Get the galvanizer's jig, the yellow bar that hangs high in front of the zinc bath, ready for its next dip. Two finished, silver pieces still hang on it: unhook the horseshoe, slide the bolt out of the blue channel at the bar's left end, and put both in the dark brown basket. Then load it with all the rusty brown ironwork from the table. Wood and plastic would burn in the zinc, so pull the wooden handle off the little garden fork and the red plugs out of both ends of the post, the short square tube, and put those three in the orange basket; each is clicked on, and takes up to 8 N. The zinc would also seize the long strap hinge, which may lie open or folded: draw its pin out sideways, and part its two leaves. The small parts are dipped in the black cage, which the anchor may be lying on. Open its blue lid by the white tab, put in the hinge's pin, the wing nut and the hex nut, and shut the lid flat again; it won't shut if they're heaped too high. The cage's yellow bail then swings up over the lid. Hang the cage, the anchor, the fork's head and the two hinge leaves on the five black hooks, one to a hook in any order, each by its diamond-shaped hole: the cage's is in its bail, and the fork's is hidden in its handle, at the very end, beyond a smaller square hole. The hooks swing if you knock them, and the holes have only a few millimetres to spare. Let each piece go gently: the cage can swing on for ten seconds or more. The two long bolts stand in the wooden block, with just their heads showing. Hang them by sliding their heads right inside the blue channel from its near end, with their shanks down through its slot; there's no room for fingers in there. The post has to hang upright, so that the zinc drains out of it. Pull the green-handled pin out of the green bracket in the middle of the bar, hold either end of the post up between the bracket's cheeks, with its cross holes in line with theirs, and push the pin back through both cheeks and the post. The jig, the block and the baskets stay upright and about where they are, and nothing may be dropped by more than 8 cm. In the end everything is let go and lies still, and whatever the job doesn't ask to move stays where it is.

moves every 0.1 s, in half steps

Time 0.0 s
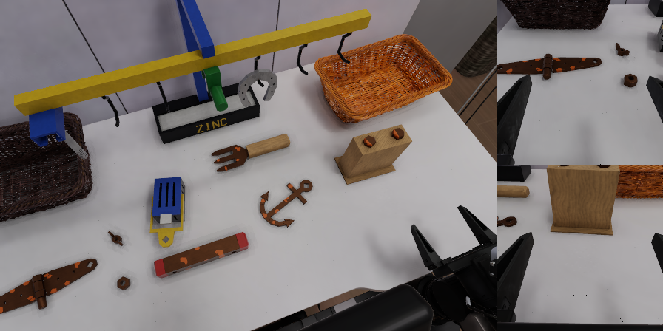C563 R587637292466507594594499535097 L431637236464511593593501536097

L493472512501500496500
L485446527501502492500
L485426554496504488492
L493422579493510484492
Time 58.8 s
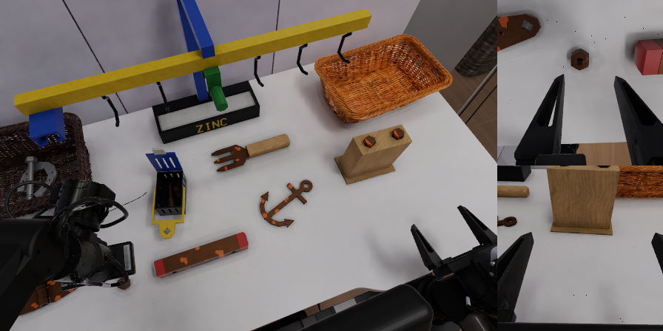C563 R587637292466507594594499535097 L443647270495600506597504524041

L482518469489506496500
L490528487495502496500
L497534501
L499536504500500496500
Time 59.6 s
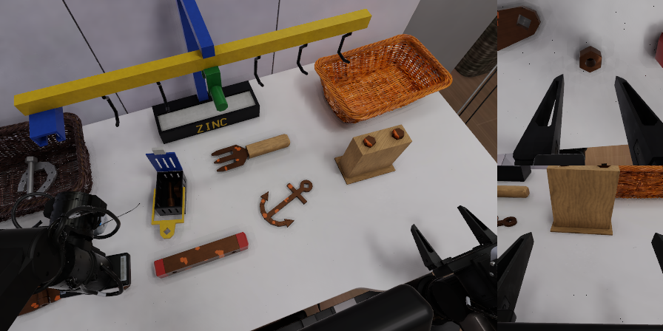C563 R587637292466507594594499535097 L440654266500600501598500520042

hold
L502516501
L503530499500502500500
L504530495
L504524495
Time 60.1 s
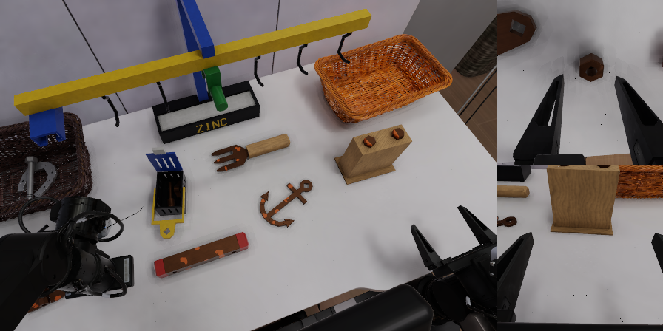C563 R587637292466507594594499535097 L440659266500600501598500520042

L504520500
L504520500
L504516500
L504514500498504499500
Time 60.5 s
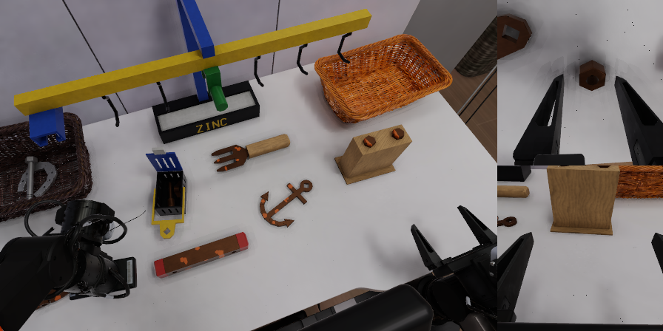C563 R587637292466507594594499535097 L440662266500600501598500519042

L504516500
L503518499
L503512499
L502506501499500502460
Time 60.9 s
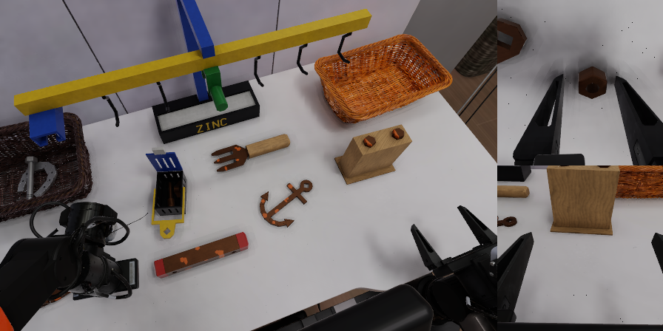C563 R587637292466507594594499535097 L441664266500600500598500519042

L502502501500500500460
L504502500500502500471
L504500500500500500480
L503500499500500500479
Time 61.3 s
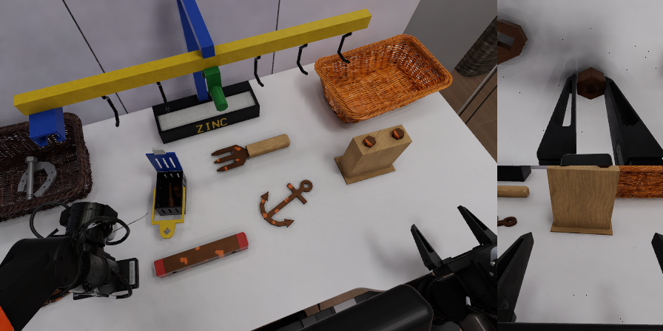C563 R587637292466507594594499535097 L440664266499600501598500519022

L503502499500502500479
hold
hold
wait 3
L502472501
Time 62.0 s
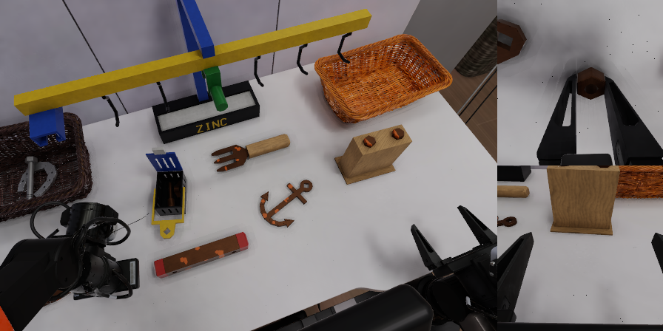C563 R587637292466507594594499535097 L441664266499600501598501519022

L502444501
L504432517506494500490
L505434530514488503490
L516448547519480505490
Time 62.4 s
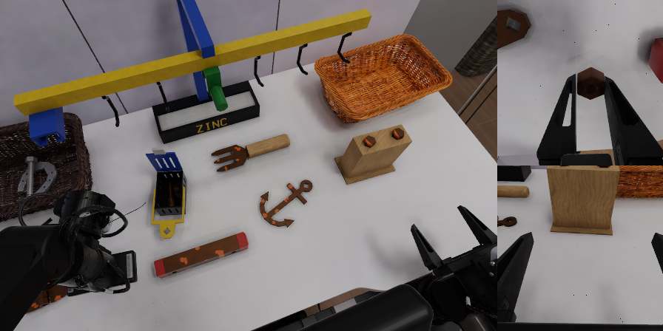C563 R587637292466507594594499535097 L442656267500600500598500522022

L524460561524474505490
L534462584532466506490
L540460601536458507490
L547458611539456509490
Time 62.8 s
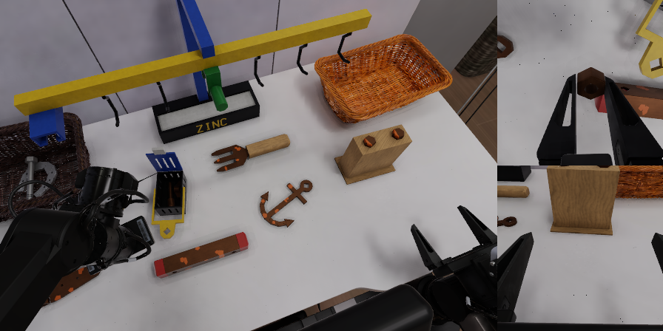C563 R587637292466507594594499535097 L449647283491597521586497551022

L549460611538454508490
L550464608536456507490
L549466605533458509490
L537484581523470507490
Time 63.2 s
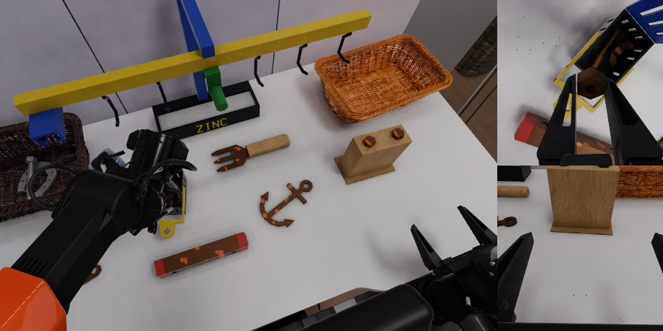C563 R587637292466507594594499535097 L457639303477589540566484573022

L527500562515480506490
L510522536505490504490
L504532523
L496540516498500499490
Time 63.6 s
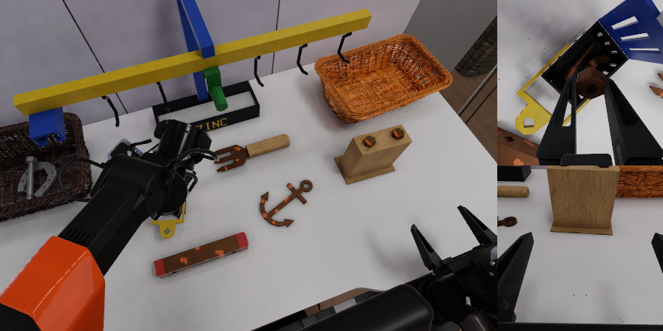C563 R587637292466507594594499535097 L460643310474587542562483576022

L491542512
L491524507
L489508502
L490494503
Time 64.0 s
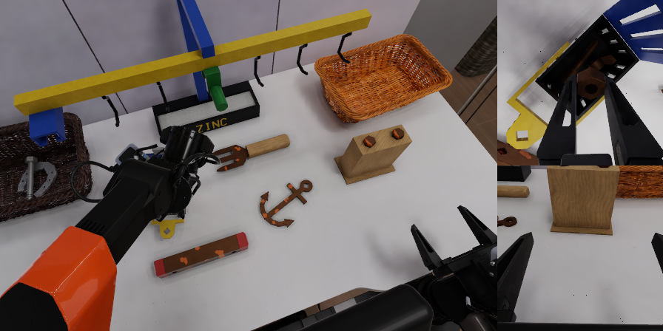C563 R587637292466507594594499535097 L460649311474588540563484576022

L492490505
L492490505
L490492503
L493494502
L496494500
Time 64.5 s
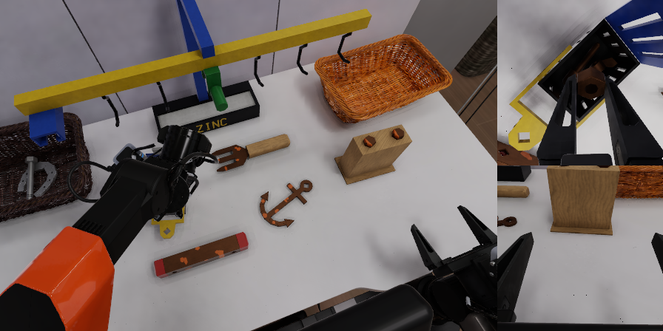C563 R587637292466507594594499535097 L460649311473588540562484576022

L499496502
hold
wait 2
L499514504
L498526506
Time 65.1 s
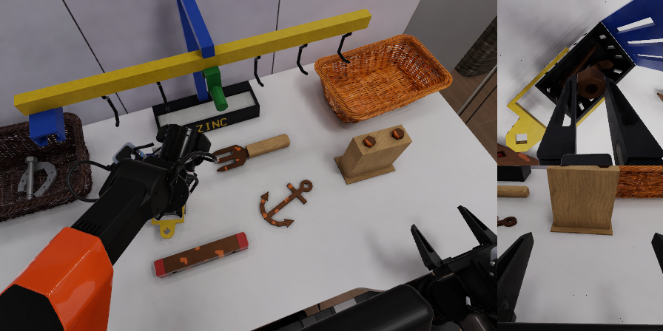C563 R587637292466507594594499535097 L460649312474587542562482576022

L499532504
L498526499
L498522499
L497520501
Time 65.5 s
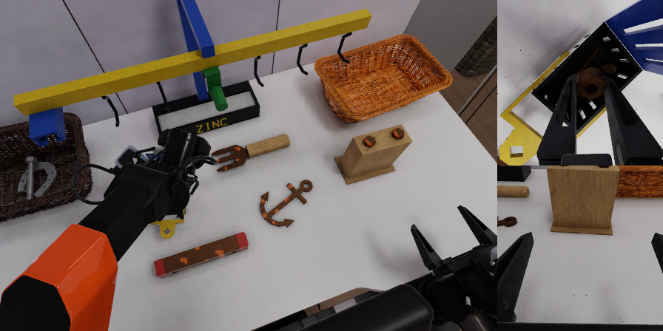C563 R587637292466507594594499535097 L459652312474587542562482576022

L498520499
L500522500
L500522500
L500518500
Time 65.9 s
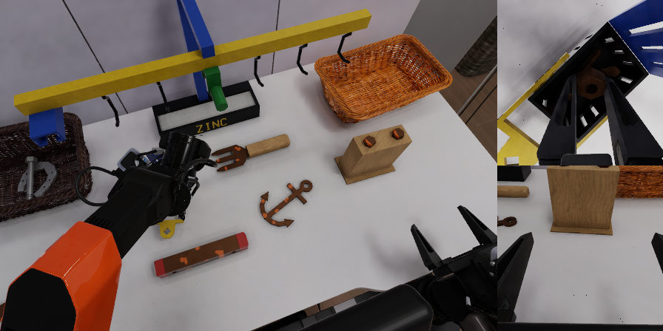C563 R587637292466507594594499535097 L459655313473587542562482576022

L499514497498500499514
L501508498498500499507
L501504498498500499505
L501504498
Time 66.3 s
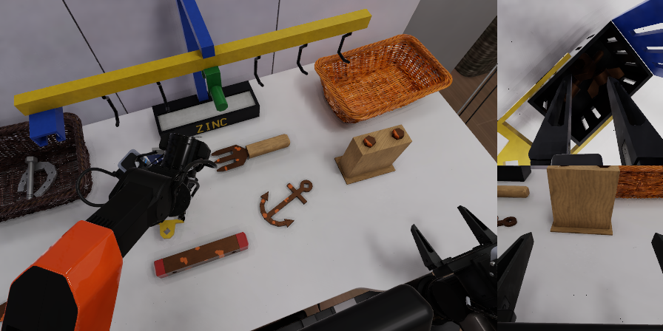C563 R587637292466507594594499535097 L459656313474587542562482576029

L501506498
L501506498
hold
hold
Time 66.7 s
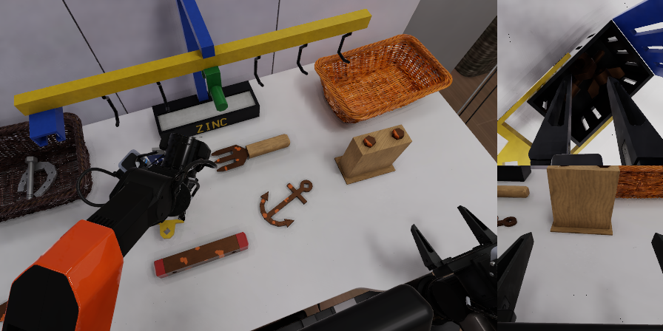C563 R587637292466507594594499535097 L459656313474587541562482576029

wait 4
R481476510499490497495 L501476496
R464454520497480497495 L502454494
R439442536491470495489 L499446485507506503500
R419442548488464491491 L497446475512512507500
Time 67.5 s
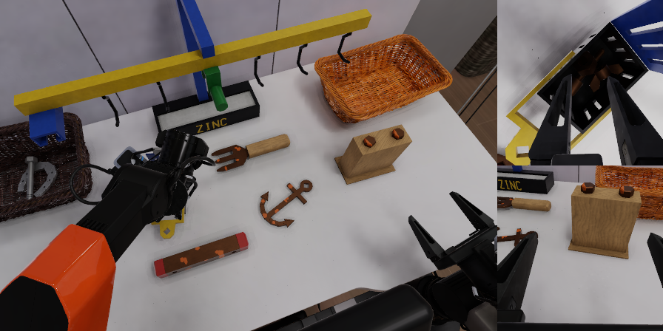C563 R580629295454505589589499546090 L458652311474587541563484576029

R410456561487464489488 L491436447518522514500
R399468568485464488492 L489424434525528518500
R386488567485464488489 L486408420529532520500
R374500565487462489492 L488400416533534519500
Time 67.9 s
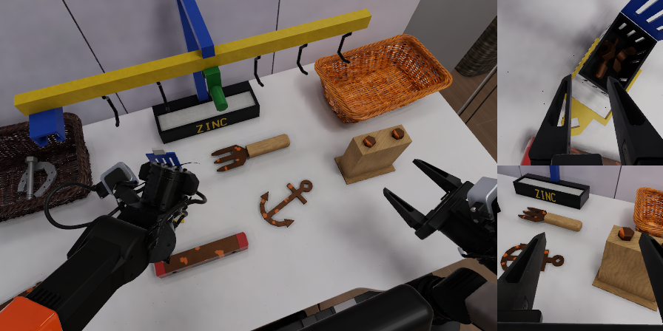C563 R564618304436509576576496564076 L456643301471579554577487562029

R369522561488464487489 L487398413534534517500
R367536556488464487493 L485400411534534517500
R365552544488466487490 L483400412534532517500
R367564538488468487493 L482402409534532517500
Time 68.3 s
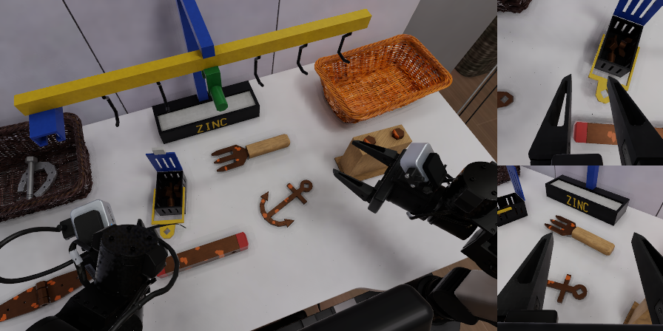C563 R542618313422513561561495579064 L453628286475564573592492539029

R373572530489470489489 L483404412532532517500
R378572526490474492492 L482406414533532515500
R378568521492474493487 L484422430528526511500
R376564521494474493490 L486438443523520507500
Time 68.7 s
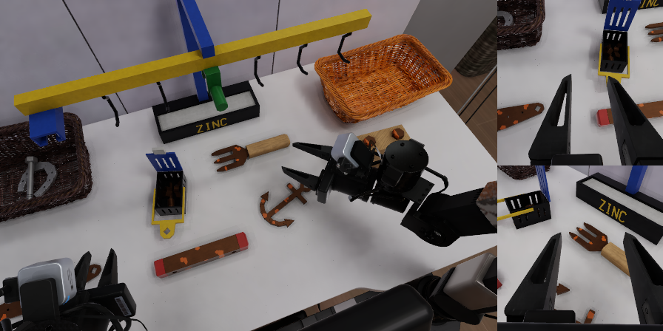C563 R516627318411517543543496590048 L450611270485546588599500517029

R377554525496478499484 L492464467514510501500
R375546529496480500489 L496486483507504498500
R376538531495482502482 L498498493
R377530534496482505487
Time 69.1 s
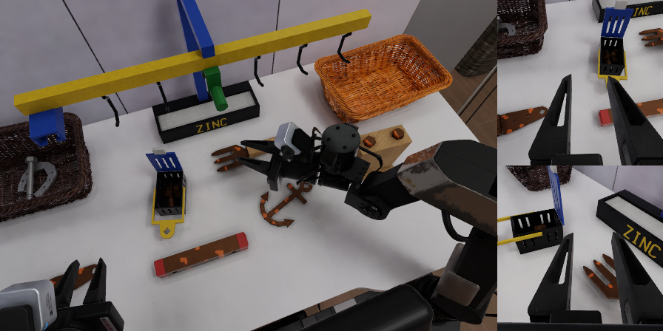C563 R496631323406514532532496595030 L449608267487542590599499514029

R380532533496482505481
R381534529496484505487
R404536521497486503489
R422536513497488503495
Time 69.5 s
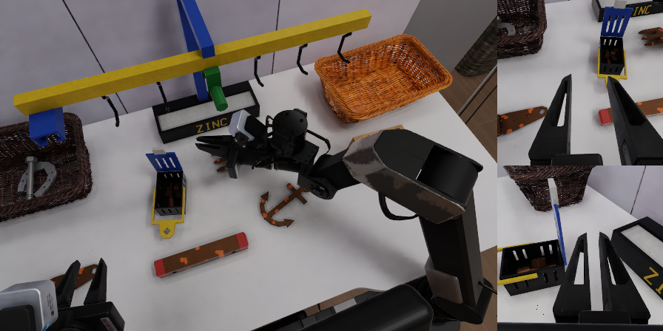C563 R474633329403508521521498598008 L449609267488542590599500514029

R458530507496494500500
R482520502
R494512498
R497502497
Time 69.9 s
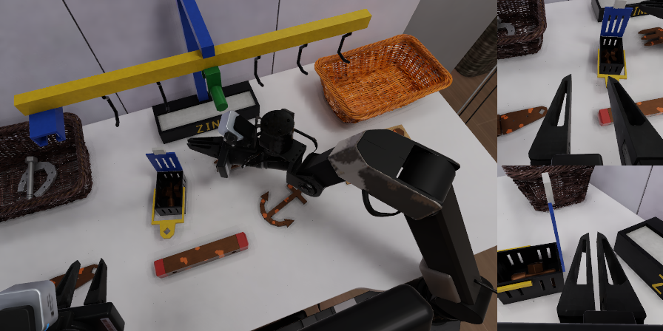C563 R470635330402509519519500598006 L449609267488542590599500514029

R497502497
R497504497
R499502497
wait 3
R470506499500498500500
R442512499501494498500
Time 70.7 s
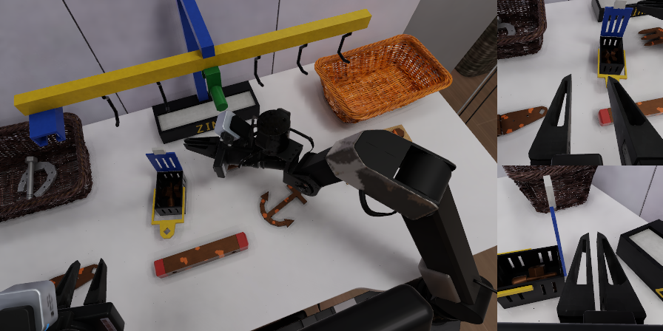C563 R469635329402509518518500598006 L449609267488542590599500514029

R432516497
R440520500
R464516493
R482510485
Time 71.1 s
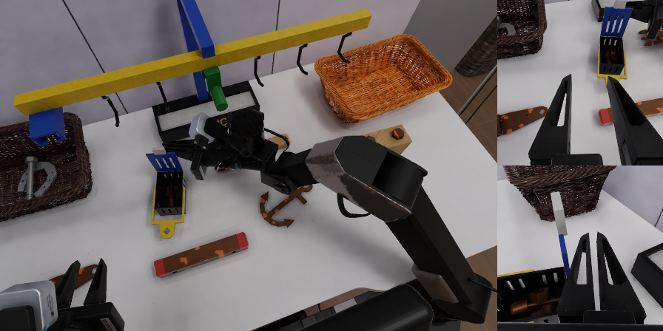C563 R457637328402509515515500599006 L449609267488542590599500514029

R497504475
R502500467
R504498461
R503490465
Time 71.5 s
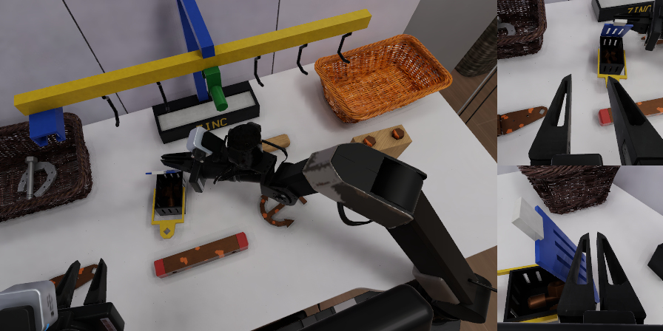C563 R457639322402511515515500599006 L449609267488542590599500514029

R503490469
R505496470
R505502470500500500500
R506506468499500497500
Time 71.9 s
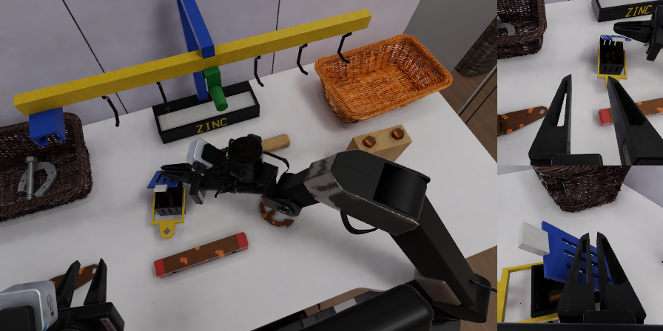C563 R458640317402511515515500599006 L449609267488542590599500514029

R504512467500500496500
R504516467
R505522472500502496500
R505526476
